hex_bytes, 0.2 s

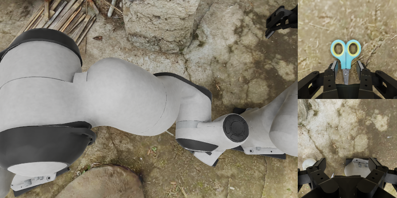R 387 518 349, 0 100 0, 98 0 -21, 85. L 207 829 84, -1 100 -1, -83 -1 56, 38. Camera 853, 0 95 30, 100 0 0

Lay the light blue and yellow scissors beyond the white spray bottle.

8008008008008008000057FA8038008067FD802987
